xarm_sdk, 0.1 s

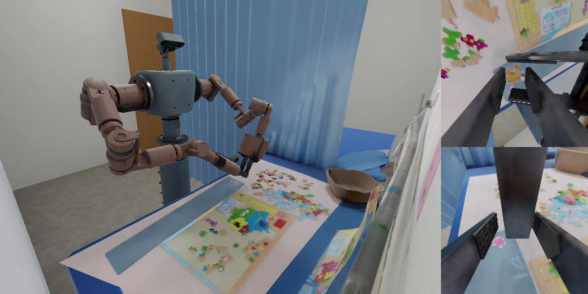R 443 29 76, 35 74 -57, 90 -43 -1, 50. L 448 33 79, -18 -38 -91, -39 -82 42, 27. Camera 882 -820 557, -52 78 -34, 83 56 0
right.set_servo_cartesian([443.5, 28.5, 75.8, -179.3, -55.2, 64.0])
right.set_gripper_position(515)
left.set_servo_cartesian([448.1, 33.1, 78.8, 155.0, 0.0, -25.4])
left.set_gripper_position(283)

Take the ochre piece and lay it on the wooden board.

right.set_servo_cartesian([445.2, 29.8, 76.9, -180.4, -55.1, 64.9])
right.set_gripper_position(392)
left.set_servo_cartesian([448.1, 33.0, 78.8, 155.0, 0.0, -25.3])
left.set_gripper_position(246)
